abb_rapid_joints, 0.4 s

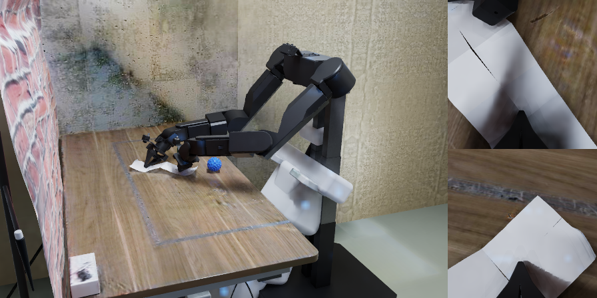R joints -39 10 5 -46 -10 19 36, 658 -232 15, 72 20 -67, 26 -96 -1, 0. L joints 47 6 -49 43 24 -33 -45, 530 -135 14, 22 -53 -82, -94 -34 -3, 0. Camera 997 1682 791, -33 -88 -34, -94 35 0
T_ROB_R: MoveAbsJ [-38.7,10.2,5.3,-46.1,-9.9,19.0,36.3], vmax, fine, tool0;
T_ROB_R: g_MoveTo 0.0;
T_ROB_L: MoveAbsJ [47.5,5.8,-48.9,43.1,24.5,-32.9,-45.3], vmax, fine, tool0;
T_ROB_L: g_MoveTo 0.0;

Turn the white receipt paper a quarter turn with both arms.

T_ROB_R: MoveAbsJ [-49.1,10.4,11.9,-26.5,-7.3,31.2,22.2], vmax, fine, tool0;
T_ROB_L: MoveAbsJ [41.6,6.6,-50.2,50.5,25.2,-19.3,-42.8], vmax, fine, tool0;
